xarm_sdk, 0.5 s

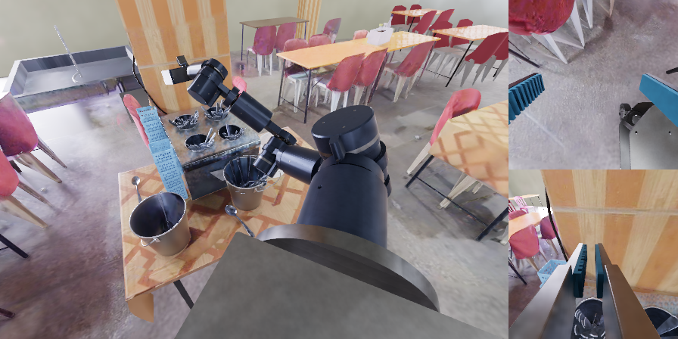R 729 -730 472, 87 -40 -28, -42 -91 -3, 9. L 334 420 35, 53 0 -85, 0 -100 0, 92. Base. Head -67 42. Camera 104 -71 765, 31 -67 -67, -91 -41 -1
right.set_servo_cartesian([728.6, -730.1, 471.5, -173.0, -73.6, -31.7])
right.set_gripper_position(79)
left.set_servo_cartesian([334.4, 420.1, 35.0, -179.9, -32.0, -0.1])
left.set_gripper_position(848)
base.move(0.0, 0.0, 0.0)
head.move(-66.6, 41.9)

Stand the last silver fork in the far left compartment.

right.set_servo_cartesian([727.8, -727.7, 474.9, -172.8, -73.7, -31.9])
right.set_gripper_position(443)
left.set_servo_cartesian([334.5, 420.3, 35.1, -179.8, -32.0, -0.1])
left.set_gripper_position(847)
